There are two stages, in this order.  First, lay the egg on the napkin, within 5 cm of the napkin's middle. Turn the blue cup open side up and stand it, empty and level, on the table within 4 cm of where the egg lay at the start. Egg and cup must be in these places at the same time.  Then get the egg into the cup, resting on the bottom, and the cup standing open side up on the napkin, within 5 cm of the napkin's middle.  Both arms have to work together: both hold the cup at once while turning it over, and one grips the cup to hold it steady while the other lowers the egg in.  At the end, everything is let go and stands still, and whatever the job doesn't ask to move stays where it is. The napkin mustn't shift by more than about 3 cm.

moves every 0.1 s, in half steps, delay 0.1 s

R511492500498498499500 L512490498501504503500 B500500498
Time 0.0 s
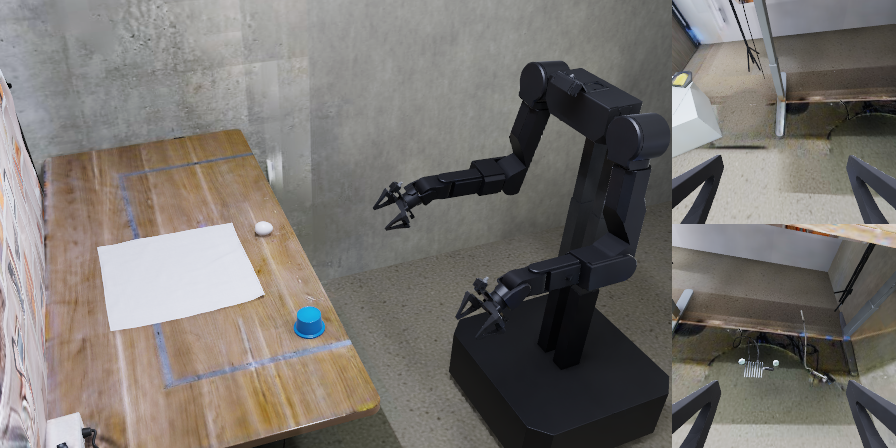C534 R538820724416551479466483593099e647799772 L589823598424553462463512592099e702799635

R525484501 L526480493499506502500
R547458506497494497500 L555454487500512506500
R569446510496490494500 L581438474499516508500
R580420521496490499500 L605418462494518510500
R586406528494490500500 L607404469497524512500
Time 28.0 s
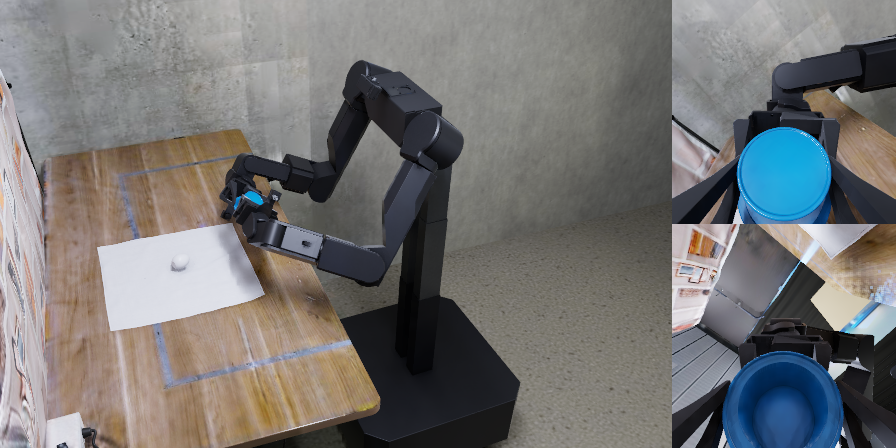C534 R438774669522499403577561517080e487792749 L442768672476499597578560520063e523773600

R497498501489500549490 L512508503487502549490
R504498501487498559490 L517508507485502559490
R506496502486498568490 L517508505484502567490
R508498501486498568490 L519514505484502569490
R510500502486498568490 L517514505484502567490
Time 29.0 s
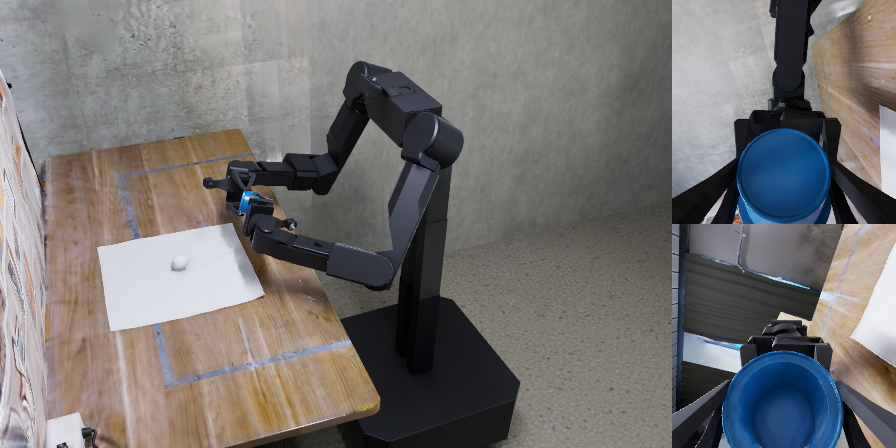C534 R437767668524497403469594489080e486791760 L443770672476500597469595493063e528775599

R502512505490502563490e486490520 L495528502486500563490
R502512505490502565490e482486519 L491526501486500563490
R502510505490500565490 L488522502486498563490
R497504501490500558490 L486514497488498558490
R495500502490502552490 L486508497489498549490
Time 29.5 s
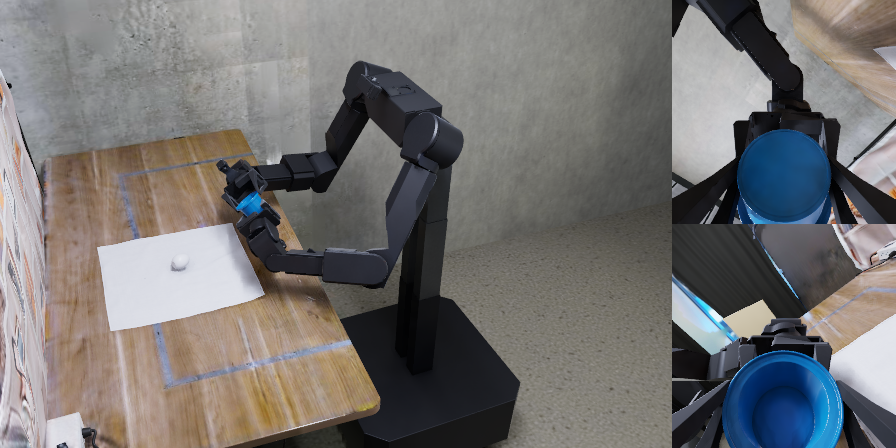C534 R440768669525499403419555479080e484789762 L443775672477500597419555481063e525777604

R491498501492502536490 L484502496493498534490
R489494500493502519490 L486496499498498521490
R492492499494502509490 L490496498501498509528
R493492497 L494492498501498503528
R494492498 L502494479502498501530
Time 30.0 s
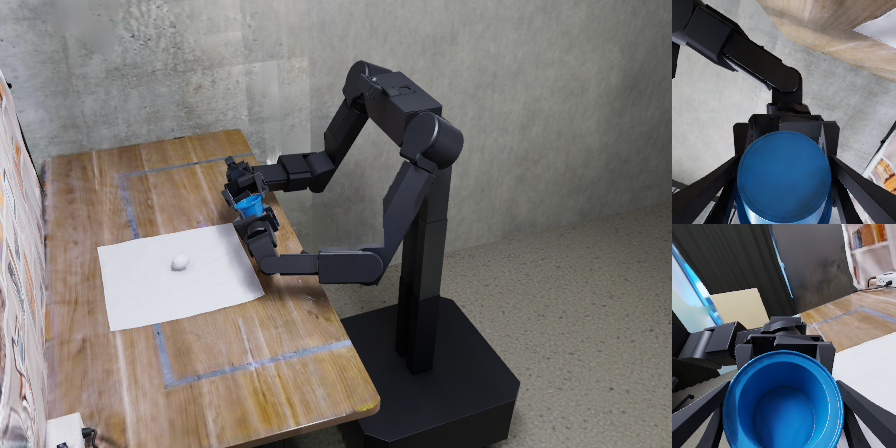C534 R440769669526501403409534476080e483789761 L442777673477501597409535478078e523778607

R494494500 L508494458502500501514
R495508513505506509490 L514498426503498493507
R498522527511508515490 L518506393502492484500
R508542555519512527490 L523516414506488462500
R517568578530516538490 L523514453516488444500
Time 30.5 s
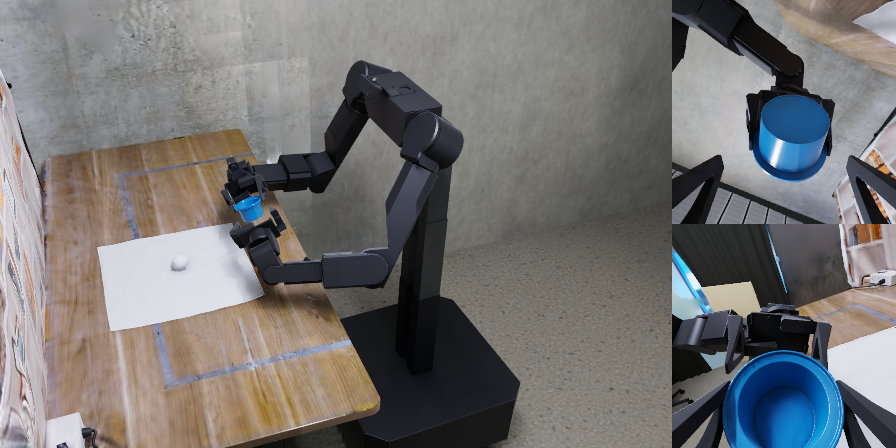C534 R440772670522508403406528481080e485790761 L443774660474496596413545478099e527775600

R516584595531518540490 L537508493523492436500
R512586593532518543490 L542512502526490429500
R509574564519512527490 L546506503529490428500
R506558535506508511490 L540496503531488426500
R499546508e522510498 L538494508527490431500
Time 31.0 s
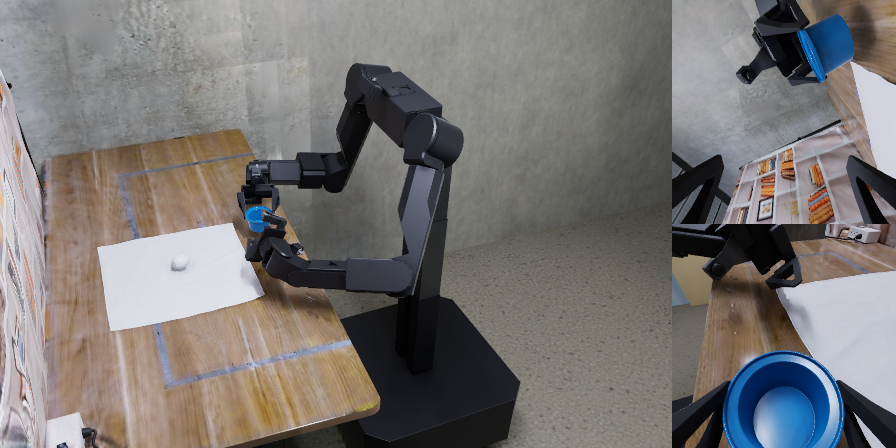C534 R444794687505537407400500495080e499794769 L447777655457495590464593488099e541773591

R500534500495504496490e510504502 L539494511524492439500
R503532510 L532496506519492452500
R502522512 L526496504514494465500
R501512509 L518496498509496478500
R501510509e495492528 L515498495504498489500
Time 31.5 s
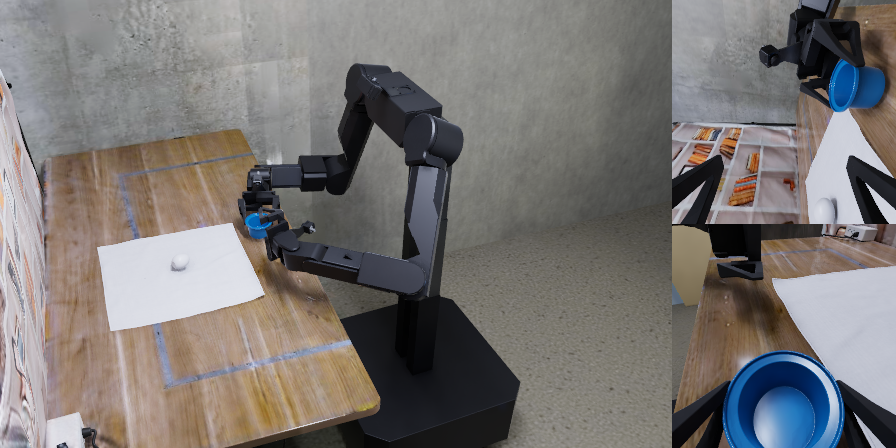C534 R444798687503535406400499496080e502796768 L451777658448501586512599506099e548771587

R501510509e495492528 L510500491502498494500
R505514515508498501490 L509502488
R502506507 L507500488
L507500488
L504500489
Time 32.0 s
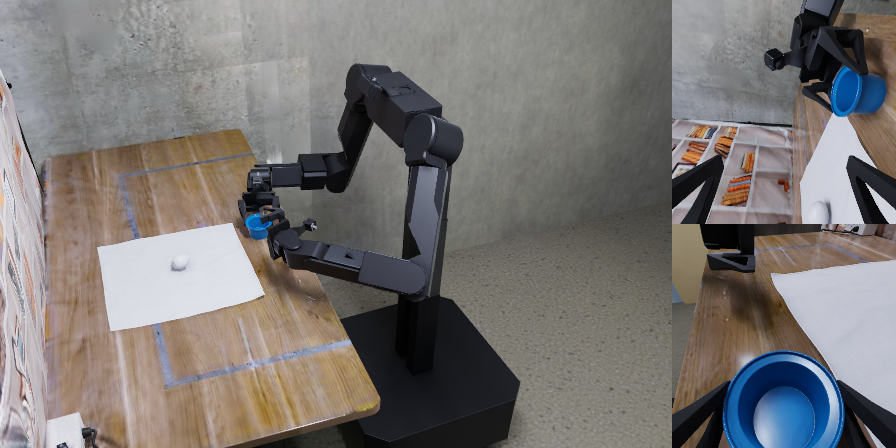C534 R443800688503536407400500497080e501795770 L452777658448501586515599508099e548771586

L504500491
L501500496
hold
hold
hold
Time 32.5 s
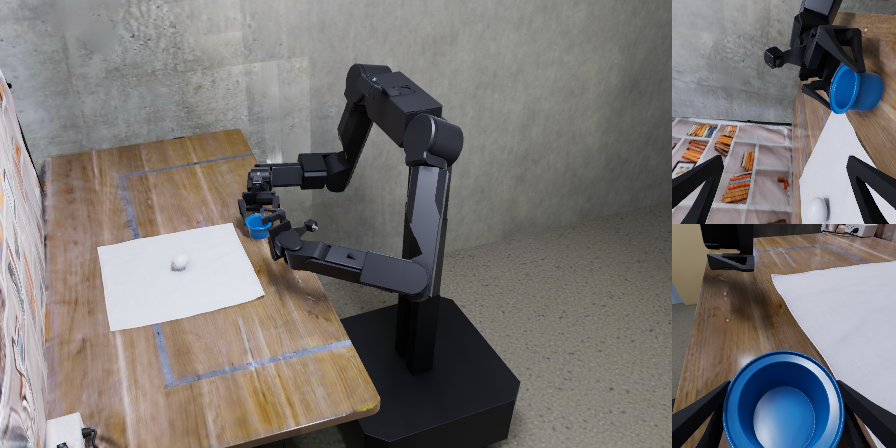C534 R443800688503536407400500497080e501795771 L453777657448501585515599508099e549771586

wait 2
R500500500500500500520 L501504503503500493500
R500500500500500500520 L502508507508498486500
R500482504500500500515 L500512515515496474500
R501466509e482480540 L501516524521494463500
R490438509504504501500e467472549 L501518535527494455500
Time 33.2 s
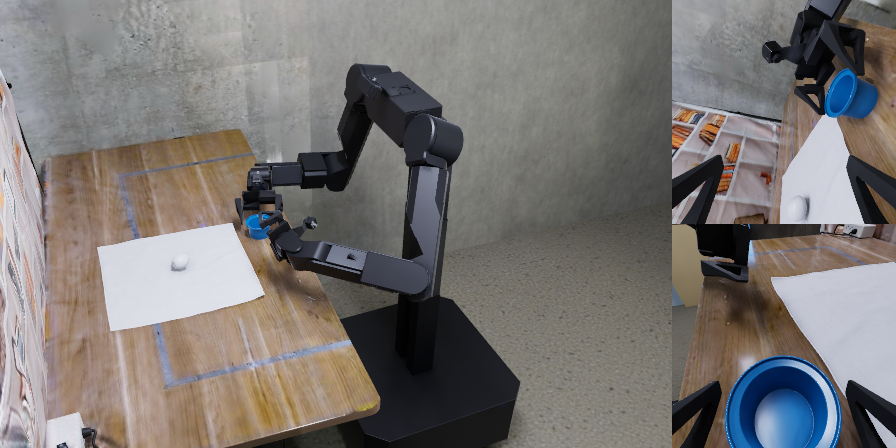C534 R443798688503536407400501498098e500794772 L453779657445504584531594516099e550772586

R482420508508506501500 L502518544531494448500
R449440467514520501500 L500520554532494446500
R414464434519534501500 L499518551535492445500
R408478407516540498500 L496520548535490443500
R416490396516538493500 L495524545535490443500
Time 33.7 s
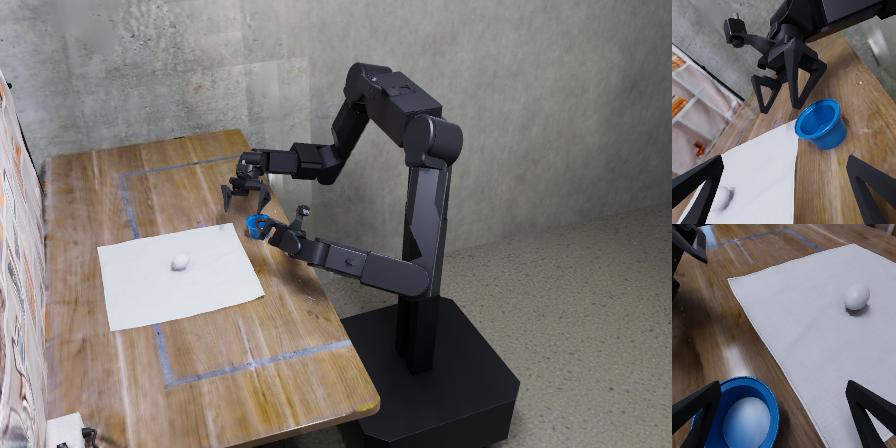C534 R429789686483551416402502521098e491790773 L454785666442511581570558542099e550777592

R416494398514538491500 L495530541533490444500
R409502404516538491500 L495532539529492447500
R414510402512528492500 L494526532525494458500
R417520400508520490500 L493520528519494469500
R424530414506510491500 L492512520513496479500
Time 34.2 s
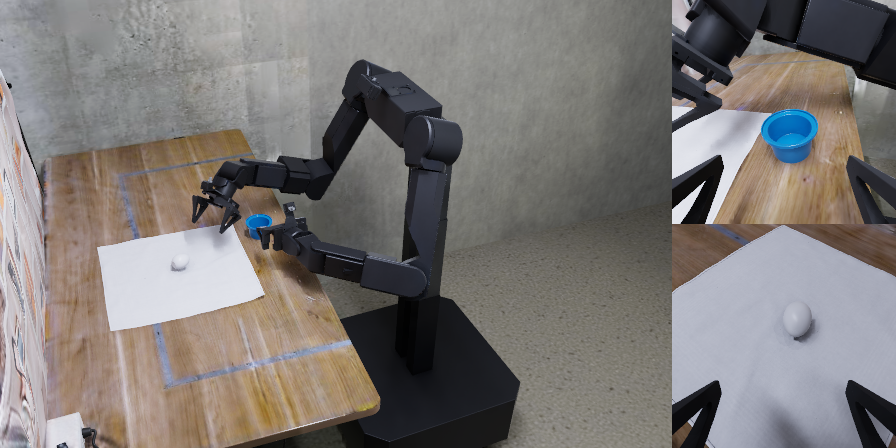C534 R405790666458564436415498553098e480788747 L455791673443517580582509556099e550784600

R438536424501502492500 L493506517509498488500
R457536444503500493500 L491502512506498496500
R476530456501498492500 L493502512
R494514465500498494500 L493504512
R504504474 L494502510
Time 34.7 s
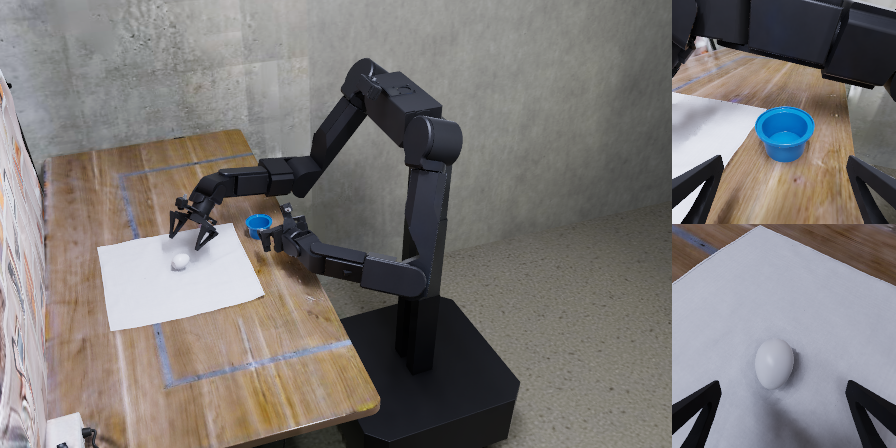C534 R392796656457567439417499556098e469780737 L455792674443518580582500558099e550785602

R508496475 L492502510
R508494475 L495500507
R505494476 L497502503
R507494477
R505494481
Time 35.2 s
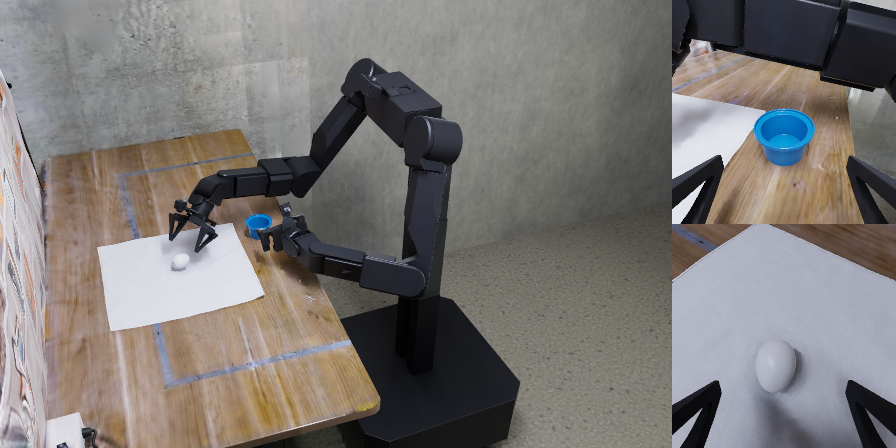C534 R392796655458567439417500556098e469779736 L455792676443517580581500558099e550786603

R502498490
hold
hold
hold
hold
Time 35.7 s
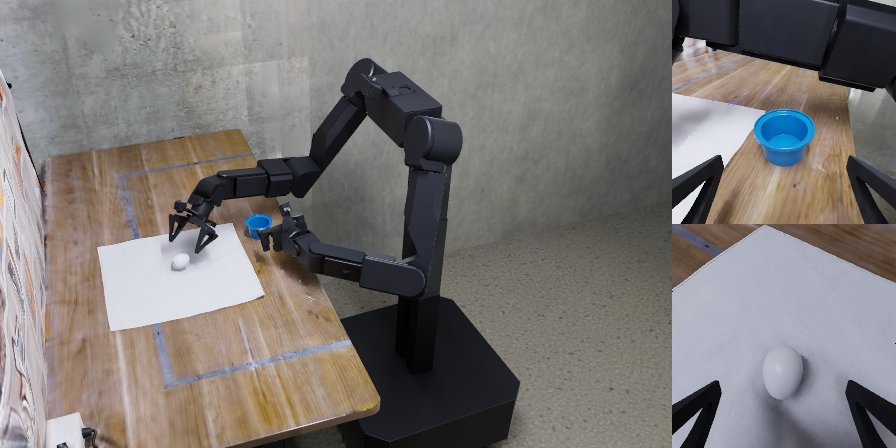C534 R393796653459567438417500556098e469779734 L455792676443517580581500558099e550786603

R497514492
R490528487500498500500
R490542483501496498481
R488548482501496498481
R491542484501496496490
R496536488
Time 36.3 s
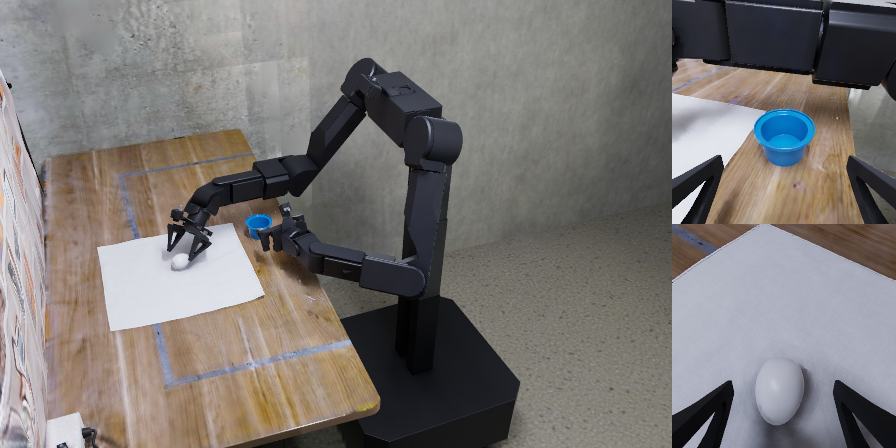C534 R390802649459566437416500554078e466776733 L454792676443517580581500558099e550786603

R496520494
R501510498
R501504498
hold
R501502498500500500489
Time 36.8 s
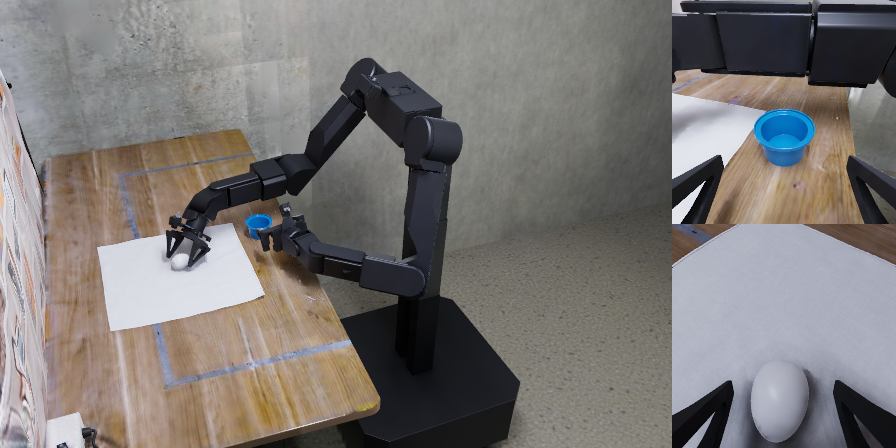C534 R389805648461567437416501554078e465775731 L454792676443517580581500558099e550786603

R500502500499500502489
R501502498499500502481e494496509
R502504501500500500488e493496508
R497504507502500501470
R487500516502504501477
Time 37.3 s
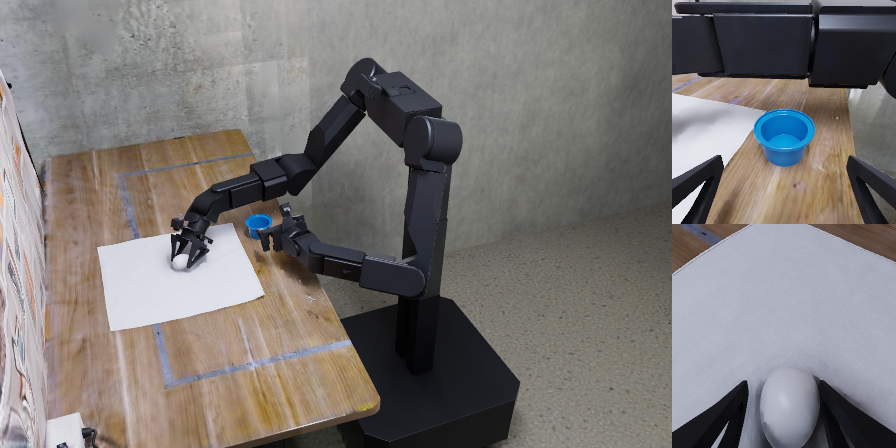C534 R391806646462567436415501552049e464774731 L454792676443517580581500558099e550786603

R490500513500502500488
R491500512500502500491
R492500510500502500491
R497500503500500500491
hold
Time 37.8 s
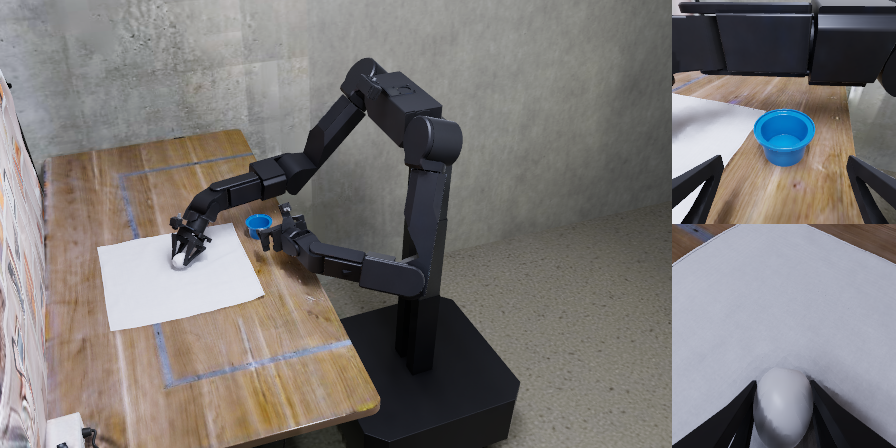C534 R389805648461567437415500553041e464774732 L454792676443517580581500558099e550786603

hold
hold
R502504501
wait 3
R504482501 L491510512
R507462505 L480520524
R522428520502498501490 L466528547
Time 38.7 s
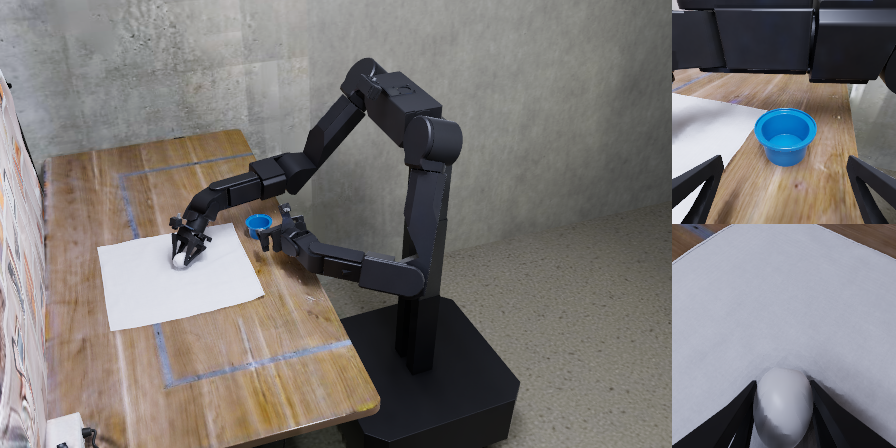C534 R390805648462569438415501553041e464774733 L453793676442517580581500559099e549787605

R538406534504496500490 L457530560
R564424562511490500490 L458522563
R581448584519486497490 L462514558
R589468596522484494490 L472512538
R588470593522484494490 L480508529
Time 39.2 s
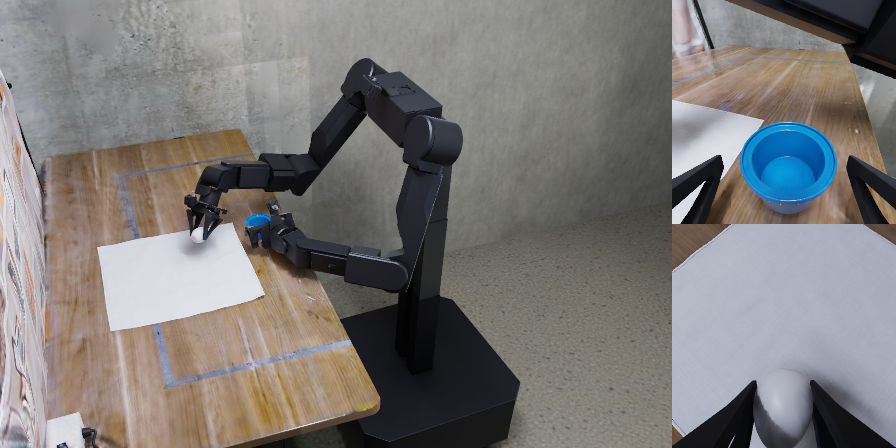C534 R405791661474581447410500544041e467778742 L444798689442517580581499559099e540790614

R589466591521484495490e486482621 L490506515
R591468590521484495490e441418677 L496504509
R589486613540478503490 L500500506
R589472596534476501490 L500500504
R589482546519478501490e466412575 L500500506
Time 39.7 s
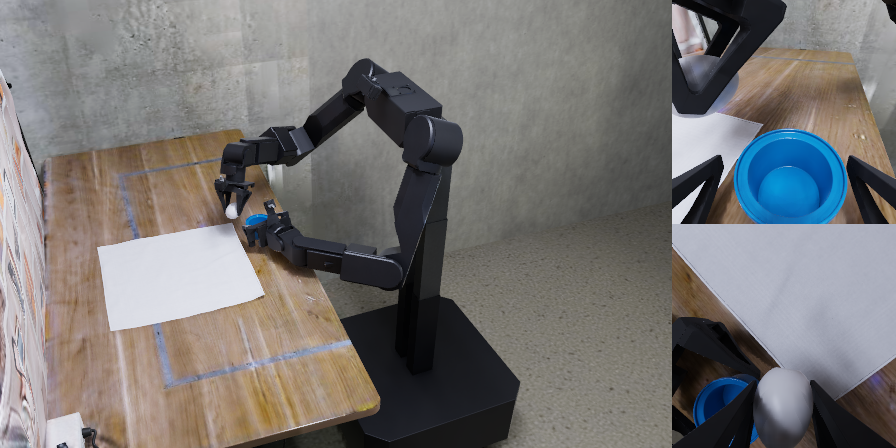C534 R427787686490593464406503533041e462767772 L442799691442517580581499559099e537790617

R583506524514482503490 L500500506
R566526500507488498490 L500500506498502499493
R555530485501492498490e494492500 L499500504498502499493
R531522486e492488499 L499498502500500500476
R518506498504494501490 L501500503500500500480
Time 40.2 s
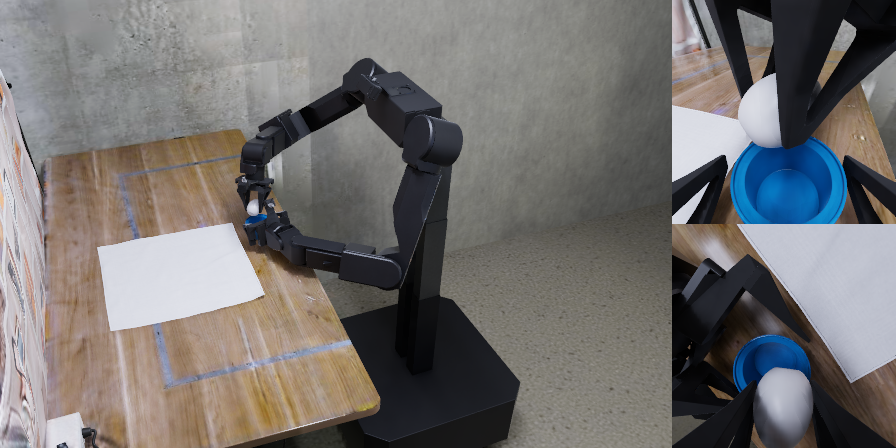C534 R441791690494596472403501526041e458757781 L442799692442517580581500559087e536790617

R499490497 L501502503500500500490
R501490496 L503502503500500500492
R501490496 L502502501500500500492
R501492496 L502502501500500500492
R501494496
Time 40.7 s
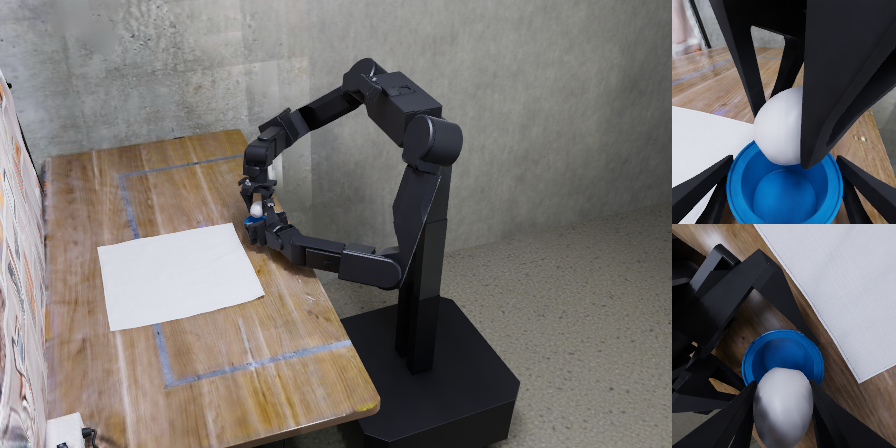C534 R443791690494596473403501524041e458756781 L442799692442517580581500559081e536790617

R499496497
R499496497
R499496497
hold
hold
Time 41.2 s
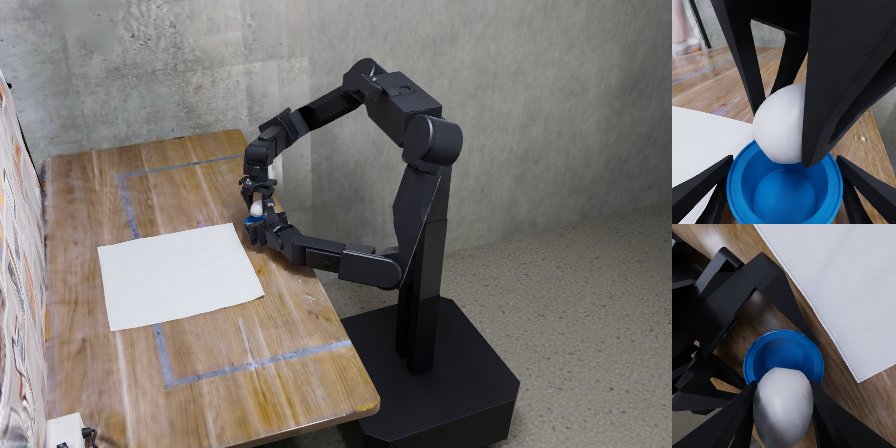C534 R443791690494596472403500524041e457756781 L442799692442517580581500559081e536790617

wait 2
R498510493
R497520490
R499528491e486482497
R502536490e483474495
R503538503506498496490
